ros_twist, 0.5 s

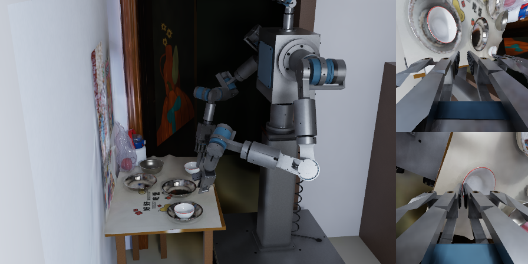R 349 -203 41, 19 9 -98, 89 41 21, 4. L 390 223 125, 6 -66 -75, 7 -74 66, 18. Camera 569 1776 941, -10 -93 -34, -99 11 0

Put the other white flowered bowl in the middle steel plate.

right_twist: {linear: {x: -0.002, y: 0.001, z: 0.084}, angular: {x: 0.00, y: 0.00, z: 0.00}}
right_gripper: {position: 0.000}
left_twist: {linear: {x: 0.000, y: 0.000, z: 0.000}, angular: {x: 0.00, y: 0.00, z: 0.00}}
left_gripper: {position: 0.019}
